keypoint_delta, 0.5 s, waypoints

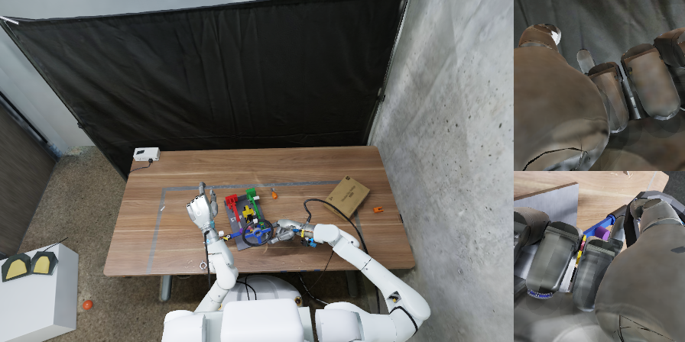R 27 1197 455, -75 43 -50, 25 -52 -82, 9, tips -37 -154 228, -36 -170 229, -13 -144 130, 6 -146 130, 25 -150 123. L -213 1006 599, -6 41 91, -67 -69 27, 26, tips -36 145 235, -35 177 234, -12 143 138, 9 144 134, 28 149 125. Camera 1391, -1 83 56, 100 2 0

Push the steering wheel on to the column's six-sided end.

R494504506503494491499503506 L500500500497496501503503499t500501500i500499500r500500500l500500500
